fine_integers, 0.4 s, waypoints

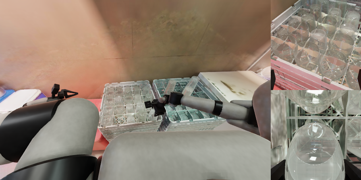R 398 -89 827, -3 26 -97, 99 11 0, 58. L 425 436 977, 49 -80 -35, -85 -52 0, 89. Base. Camera 64 61 1410, 70 -1 -71, -2 -100 0
39812,-8908,82701,-19573,-21850,-2555,5842,42526,43583,97675,19178,-10825,13378,8899,0,0,0

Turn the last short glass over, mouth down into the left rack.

39312,-8897,79201,-19537,-21789,-2643,1705,42456,43615,97749,19073,-10766,13385,8983,0,0,-2
